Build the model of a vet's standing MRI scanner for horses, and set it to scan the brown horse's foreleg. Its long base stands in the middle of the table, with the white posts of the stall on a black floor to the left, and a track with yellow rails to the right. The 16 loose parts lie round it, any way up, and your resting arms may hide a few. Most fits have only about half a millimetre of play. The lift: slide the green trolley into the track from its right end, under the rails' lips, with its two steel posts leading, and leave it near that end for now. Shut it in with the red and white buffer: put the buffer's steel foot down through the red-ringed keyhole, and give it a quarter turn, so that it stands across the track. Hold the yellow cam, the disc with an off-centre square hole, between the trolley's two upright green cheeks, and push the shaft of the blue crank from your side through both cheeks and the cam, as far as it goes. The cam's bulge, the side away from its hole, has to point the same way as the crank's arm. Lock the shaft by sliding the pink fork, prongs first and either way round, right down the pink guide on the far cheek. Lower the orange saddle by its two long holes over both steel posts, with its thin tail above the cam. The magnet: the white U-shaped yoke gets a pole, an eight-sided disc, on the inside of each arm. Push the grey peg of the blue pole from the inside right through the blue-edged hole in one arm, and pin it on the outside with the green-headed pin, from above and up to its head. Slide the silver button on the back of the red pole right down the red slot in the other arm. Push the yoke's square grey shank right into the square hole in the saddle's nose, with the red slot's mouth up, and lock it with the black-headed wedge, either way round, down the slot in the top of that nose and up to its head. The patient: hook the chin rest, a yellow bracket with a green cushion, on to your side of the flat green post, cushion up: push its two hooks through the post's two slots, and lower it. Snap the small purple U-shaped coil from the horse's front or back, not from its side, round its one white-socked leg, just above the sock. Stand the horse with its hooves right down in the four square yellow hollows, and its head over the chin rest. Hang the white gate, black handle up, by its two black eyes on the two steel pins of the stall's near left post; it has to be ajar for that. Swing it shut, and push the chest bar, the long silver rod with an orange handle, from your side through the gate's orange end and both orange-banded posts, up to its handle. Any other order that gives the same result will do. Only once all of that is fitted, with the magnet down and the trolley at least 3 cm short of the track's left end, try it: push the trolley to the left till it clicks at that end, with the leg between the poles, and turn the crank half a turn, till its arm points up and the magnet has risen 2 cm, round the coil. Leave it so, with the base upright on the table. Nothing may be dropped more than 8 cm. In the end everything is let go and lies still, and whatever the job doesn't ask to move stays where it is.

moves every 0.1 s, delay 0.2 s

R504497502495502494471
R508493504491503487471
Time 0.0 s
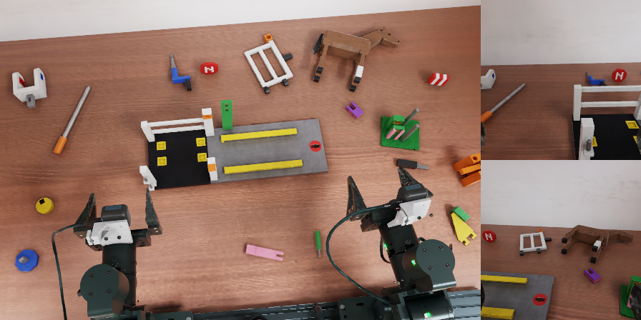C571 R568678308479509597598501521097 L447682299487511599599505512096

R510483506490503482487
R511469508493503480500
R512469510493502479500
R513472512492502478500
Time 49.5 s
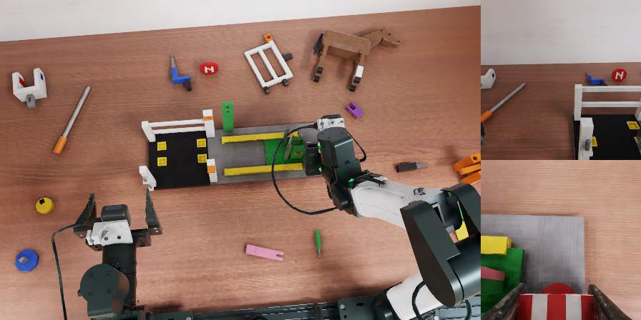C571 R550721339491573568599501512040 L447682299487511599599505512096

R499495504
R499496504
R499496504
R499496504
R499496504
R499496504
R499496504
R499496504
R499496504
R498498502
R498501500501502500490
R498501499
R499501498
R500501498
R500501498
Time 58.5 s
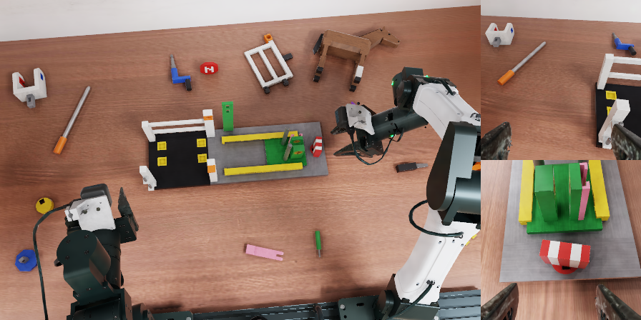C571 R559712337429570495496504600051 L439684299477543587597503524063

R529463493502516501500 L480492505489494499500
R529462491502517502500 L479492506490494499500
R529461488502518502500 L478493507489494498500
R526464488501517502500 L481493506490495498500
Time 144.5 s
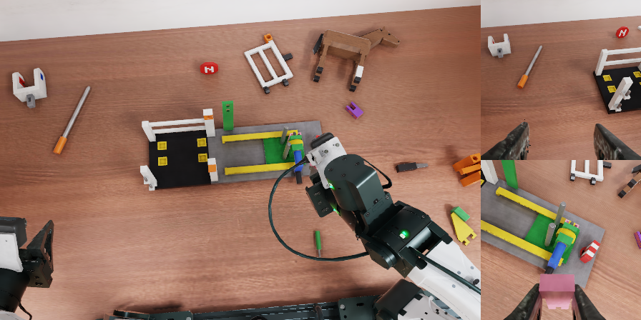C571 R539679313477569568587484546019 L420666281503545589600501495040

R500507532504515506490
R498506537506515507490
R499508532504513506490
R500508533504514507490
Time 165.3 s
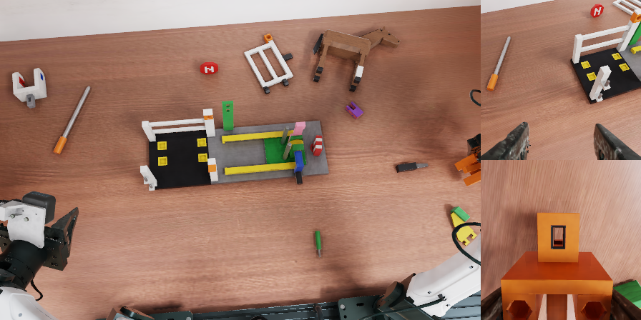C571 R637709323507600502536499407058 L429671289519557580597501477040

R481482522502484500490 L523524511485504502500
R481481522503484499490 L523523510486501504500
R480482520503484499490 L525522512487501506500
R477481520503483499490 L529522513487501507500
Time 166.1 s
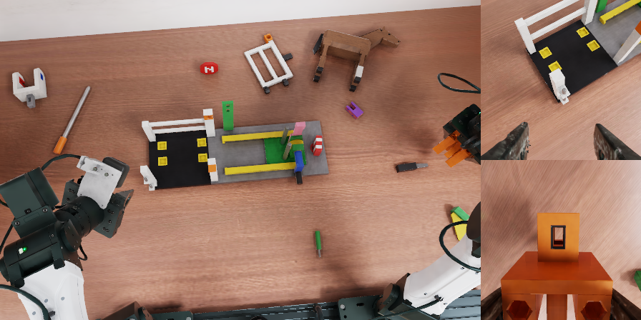C571 R622702331504600505563501423058 L451681301527574561589505455040

R483484514503487499490 L515512509497492505500
R480483514502486500490 L520512512499492505500
R476481515502484500490 L529512515501494505500
R481484514503487500490 L516513509499492504500
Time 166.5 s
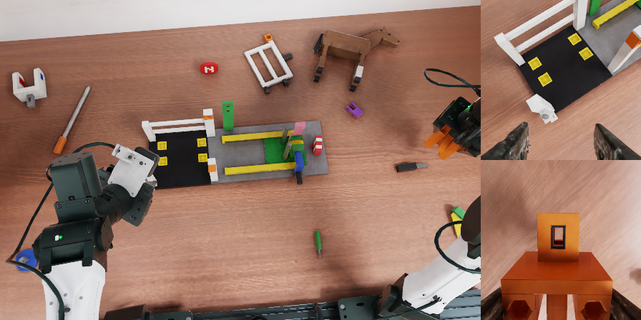C571 R616699334503600505573501432058 L460683306523576561588510454040

R481484513503487500490 L515512508500491503500
R479483512503486500490 L521509510503491503500
R474481513503484500490 L530509512504493502500
R480484512503488500490 L516510508502492502500
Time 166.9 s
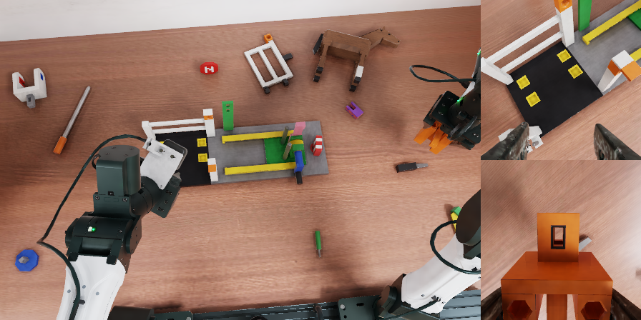C571 R610696336502600506582502443058 L471684311521574564588515454040

R480484511503488500490 L515510507502490501500
R478484509503486500490 L522508507505490500500
R473482510503484500490 L531509508506491499500
R479484510503487500490 L516510505503491500500
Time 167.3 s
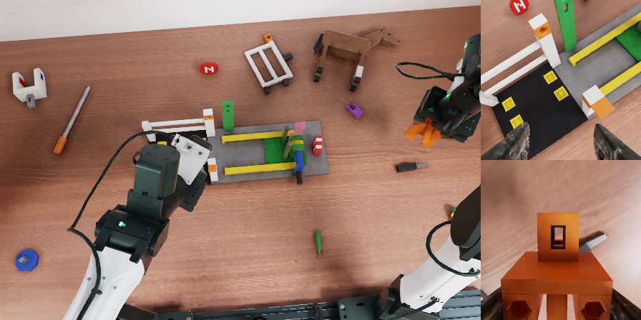C571 R603693338500600506589503454058 L482684315521570568588517456040

R480483509504487501490 L515511503503490499500
R478484507503486501490 L522509503506490498500
R472481507503484501490 L531510503507491497500
R478484508503488501490 L516511502504490499500
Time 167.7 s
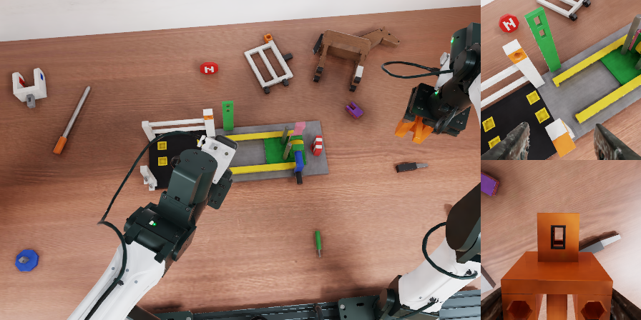C571 R597690339499600507594503467058 L493684317522564573590517459040

R478484507503487501490 L514511499504489497500
R477484505503486501490 L521509497506490495500
R472482505503484501490 L530511494507490494500
R478484506503488501490 L515512496504491497500
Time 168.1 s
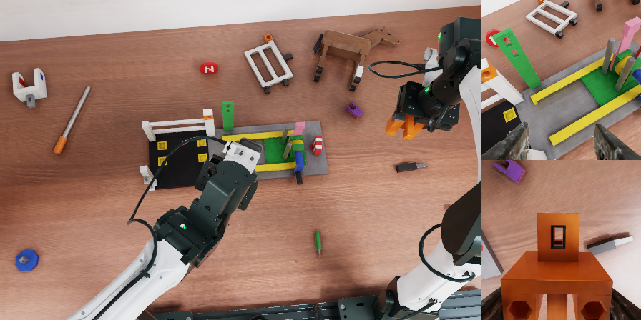C571 R589687339497600507598504481058 L507685317524557579592514463040

R479485505504488501490 L512511493504490496500
R479486504503488501490 L513508492506490494500
R478485503503487501490 L518509489506491494500
R479486504503488501490 L511511490504491496500
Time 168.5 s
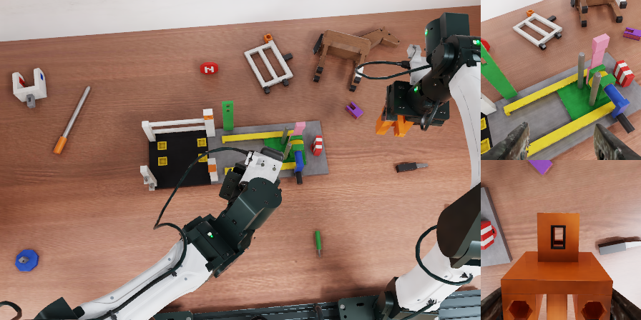C571 R584684339496600508600505492058 L516686315525551582593510466040

R484488504503491501490 L503508494503491497500
R485488503502491501490 L500507495503492497500
R485488502502491501490 L500506495503493497500
R484488503503491501490 L500508494503494498500
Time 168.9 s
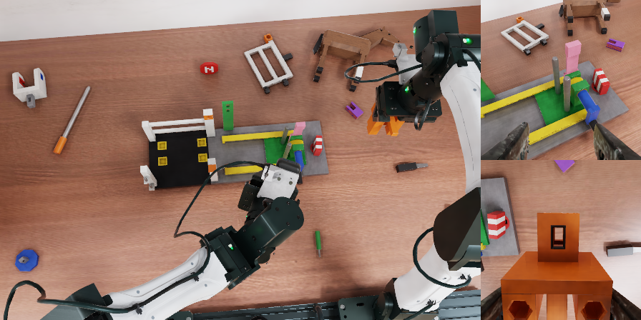C571 R579682339494600507600505503058 L523688312526546585595505469040

R485490503503491501490 L499508495502495499500
R486489503502492501490 L498507495502495499500
R487489502502492501490 L499507495502495499500
R486490504502493501490 L499507495502495499500
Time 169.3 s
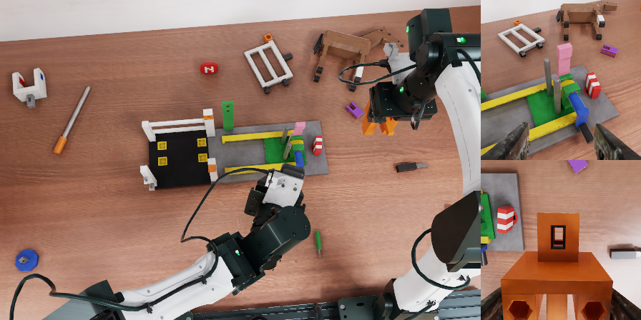C571 R575681338494600508599505511058 L526688310526543586595502470040

R487492503502494501490 L498507496502495500500
R490492504502496502490 L495506498501495500500
R493493503502497501490 L493506499501495501500
R494493504502498501490 L493505500501496501500
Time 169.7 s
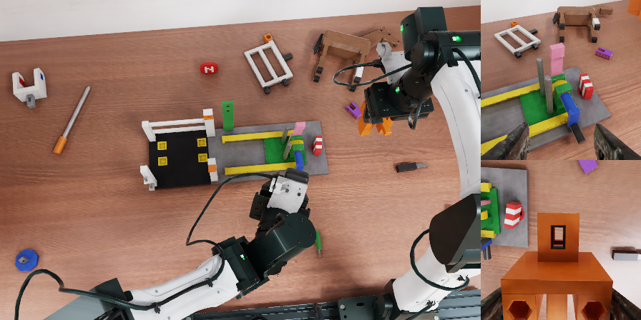C571 R573680338493600507598505517058 L528688309527541587596500471040

R495493503 L493506500501496502500
R495493503 L493506499501496502500
R495493503 L494506499501496502500
R495495503 L494504500501497501500
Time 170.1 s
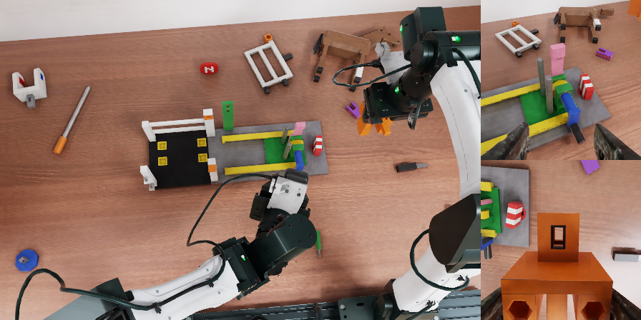C571 R572680338493599507598506518058 L528688309526541588596500472040

R496497502 L496502500
R498499501 L498501500
hold
hold
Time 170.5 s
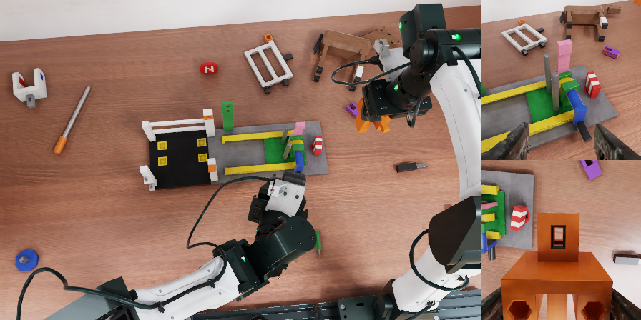C571 R571678339492599509598506519058 L526690309523540589597501475040

hold
R489497498500492500490
R478493496500484501490
R470491495501478501490
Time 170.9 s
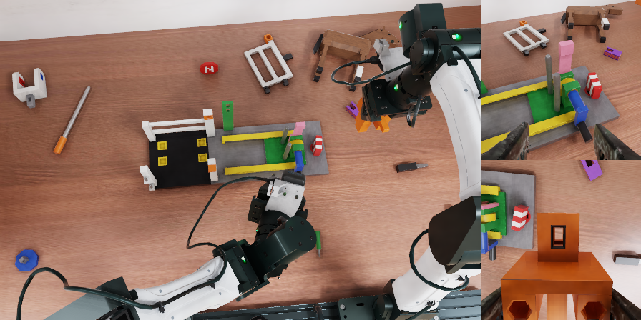C571 R571678339492599509598506520058 L526689309522540589597501475040

R470492496502476501490
R472495495501476501490
R473495495501475501490
R474496496502475501490
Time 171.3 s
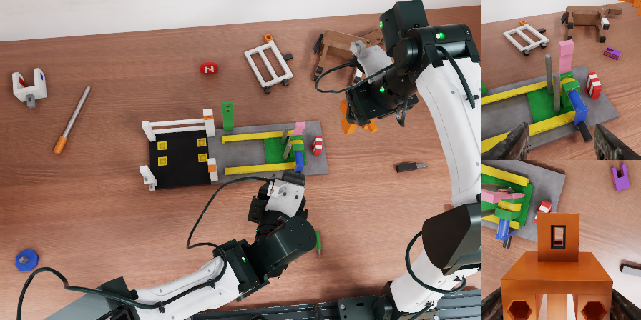C571 R561674337489599508591507540058 L526690309522540589597501475040

R475499496501475501490
R476502497501475501490
R477504498501475501490
R478508500500474501490
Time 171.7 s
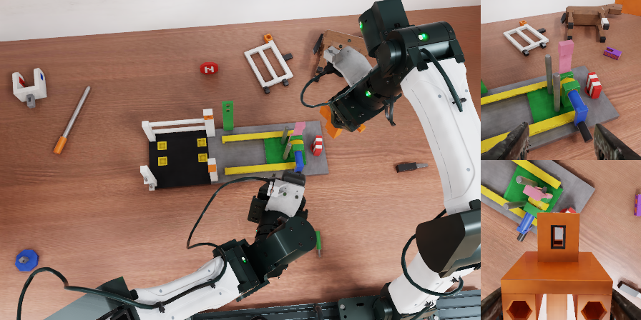C571 R552671334486599508578506562058 L526690309522540589597501475040

R479510501500474501490
R480514504500474501490
R480517505500474501490
R480518506500474501490
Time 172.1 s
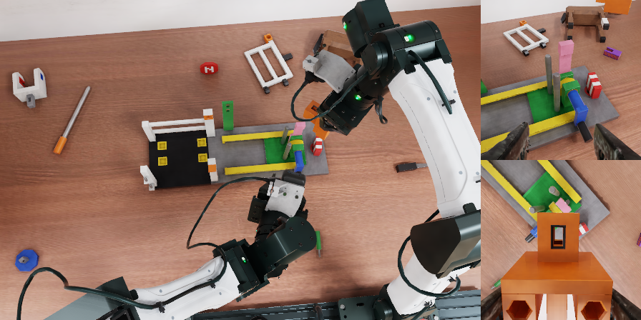C571 R545670333482598507559505581058 L526690309522540589597501475040

R480519508501473501490
R480519508501473502490
R480520508501473502490
R480520507501474502490
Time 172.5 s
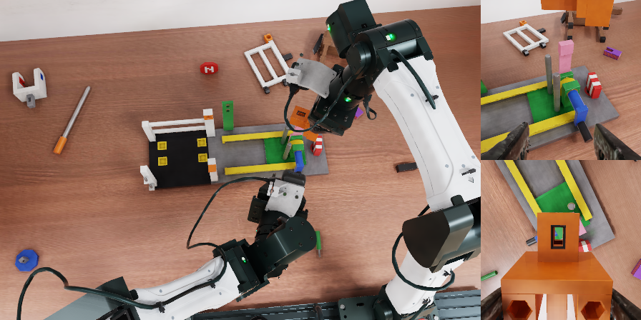C571 R539672334480598504536503593058 L526690309522540589597501475040

R480520507502474502490
R480520507502474503490
R480520506502473503490
R485523505501480502490
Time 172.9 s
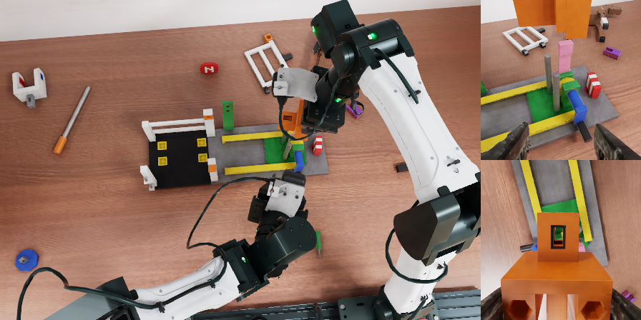C571 R533675335477597502510501599058 L526690309523540589597501475040

R490525504499488501490
R496527502497494500490
R499528499495497499490
R500529497494498499490
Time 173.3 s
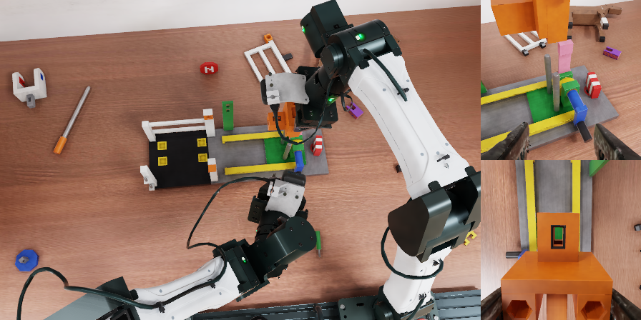C571 R529677337474596503491495599058 L526690309523540589597501475040

R500528497494499499490
R500528497494500499490
R500528497494500499490
R500528496494500499490
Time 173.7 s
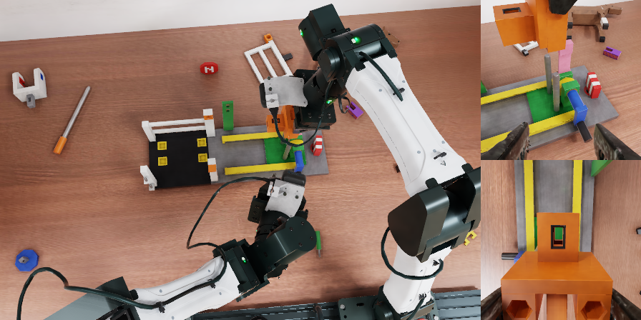C571 R529680337474596502489495599058 L526690309523540589597501475040

R500525496494500499490
R500522496495500499490
R500519496495500499490
R500519496495500499490
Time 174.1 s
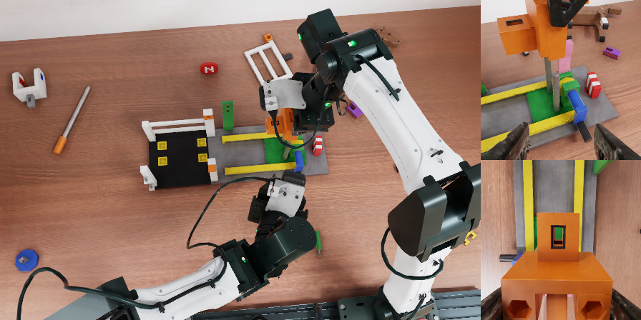C571 R529683337474597502489495599058 L526690309523540589597501475040

R500518496495500499490
R500518495495500499490
R500515496495500500490
R500511498496500500490
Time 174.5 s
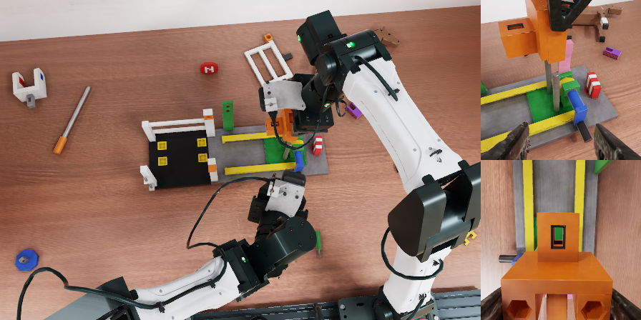C571 R529684337474597501489496599058 L526690309523540589597501475040

R500507500
R501504500
hold
hold
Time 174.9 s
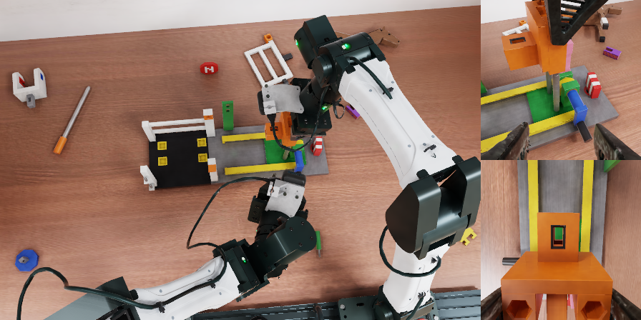C571 R529687336474597497489500599058 L526690309523540589597501475040

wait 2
R502501501501501499490
R503501502
R503501501
R503499502
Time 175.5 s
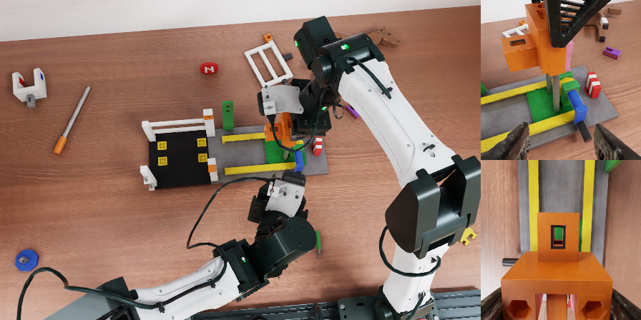C571 R529688336474597497489500599058 L526690309523540589597501475040

R502501501
R502502502
R502504501
R502504501500501498490
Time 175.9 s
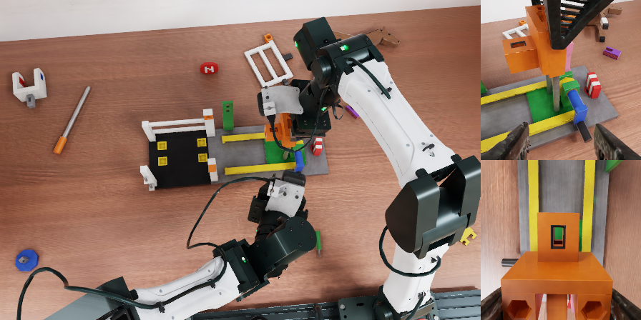C571 R528688336474597497489500599058 L526690309523540589597501475040

R503505500
R504505500
R504507500
R504506500
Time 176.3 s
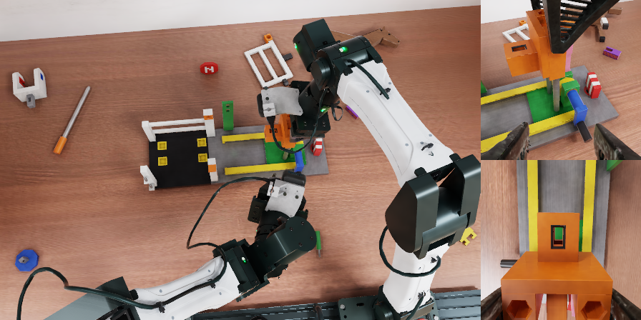C571 R529690336474597497489500599058 L526690309523540589597501475040

R503504500
R503501500
R503500499
R503500500
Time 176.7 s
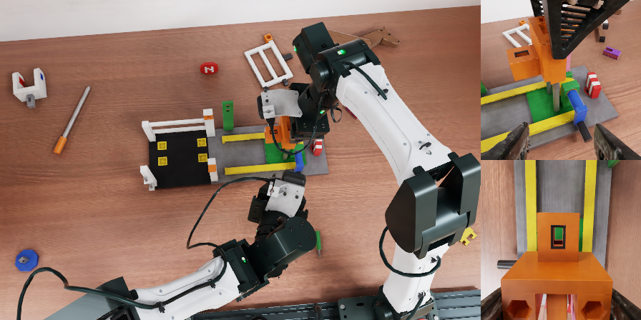C571 R529692336475597497489500599058 L526690309523540589597501475040

R502501500
R502500499
R502500499
R503500500
R503500500
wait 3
R501497499
R501494498499500500490
R500491500
R501489500
R500489501
R499491501
R499492500
R499493501
